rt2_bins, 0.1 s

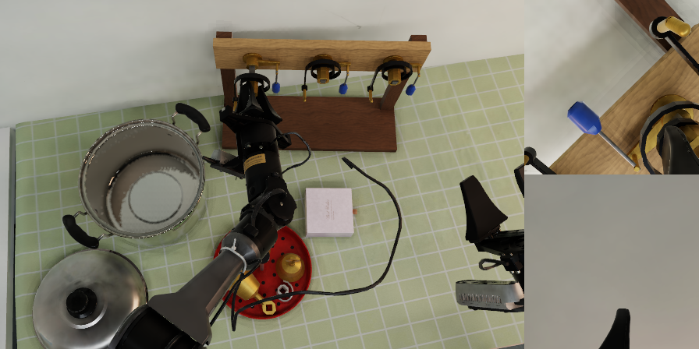R 236 -212 448, 89 34 30, -20 -30 93, 74. L 509 26 227, 99 -4 -15, 13 68 72, 20. Camera 95 74 987, 33 -5 -94, -15 -99 0

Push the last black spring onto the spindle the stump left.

0 128 128 128 128 128 128 66 129 128 128 128 128 128 255
